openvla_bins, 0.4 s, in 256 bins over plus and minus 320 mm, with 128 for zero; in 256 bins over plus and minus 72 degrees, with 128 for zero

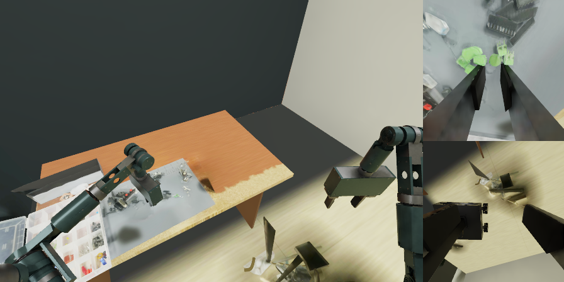R 424 202 658, 1 76 65, 100 -2 1, 80. L -245 240 809, 0 75 67, 73 46 -51, 18. Base. Camera 725, 0 -75 -66

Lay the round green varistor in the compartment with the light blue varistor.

128 128 128 128 128 128 255 130 127 130 128 128 128 60 128 128 128
